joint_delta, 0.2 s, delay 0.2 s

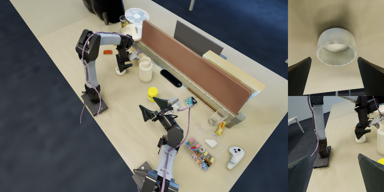R joints 29 72 24 76 -57 41, 182 -35 285, 3 96 26, 96 5 -28, 86. L joints 18 106 73 -56 0 42, 286 430 53, 2 1 -100, -40 -92 -1, 87. Camera -23 -273 877, 30 41 -86, 79 -61 -1

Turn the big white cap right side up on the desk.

R500500500500500500501 L499531482529499499501
